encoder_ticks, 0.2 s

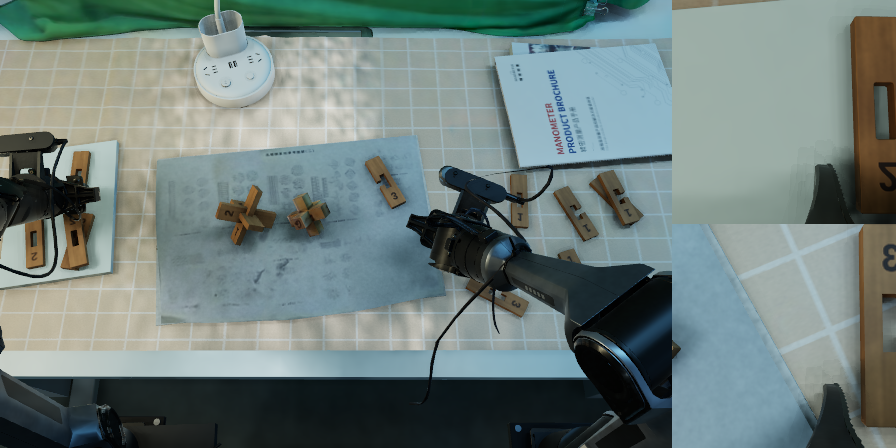R joints 36 102 -46 -45 32 94, 311 -176 22, 41 -17 -90, -37 -93 1, 45. L joints 22 100 -48 -42 18 58, 365 418 36, 50 3 -87, 8 -100 1, 43. Camera -21 -4 855, 38 1 -92, 2 -100 0
2460,3207,1524,1540,2416,3122,45,2295,3182,1496,1567,2250,2711,43

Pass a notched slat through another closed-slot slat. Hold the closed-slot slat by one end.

2449,3218,1530,1522,2396,3139,44,2290,3200,1491,1547,2248,2736,44
